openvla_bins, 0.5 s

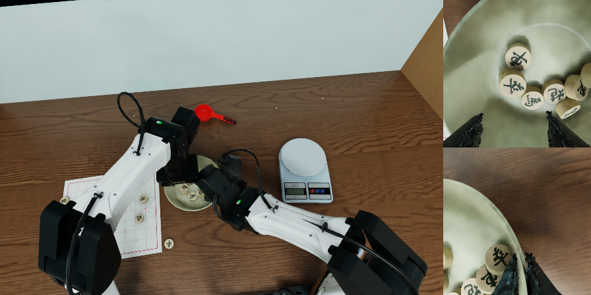R -1 95 766, -14 -20 97, 98 14 17, 8. L -109 92 740, 1 48 88, 99 -11 5, 39. Camera 813, -2 -50 -87

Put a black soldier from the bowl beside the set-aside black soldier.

128 128 128 128 128 128 0 126 140 150 128 128 128 109
